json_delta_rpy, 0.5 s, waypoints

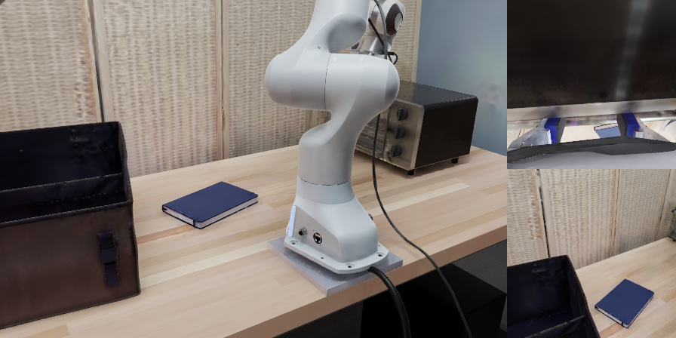R 421 -467 218, -3 49 -87, -100 3 6, 54. Camera -722 610 549, 80 -48 -36, -52 -86 0

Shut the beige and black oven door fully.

{"arm": {"position": {"x": 2.9, "y": -3.5, "z": 4.4}, "rotation": {"roll": 0.2, "pitch": 0.1, "yaw": 0.0}, "grip": 1.00}}
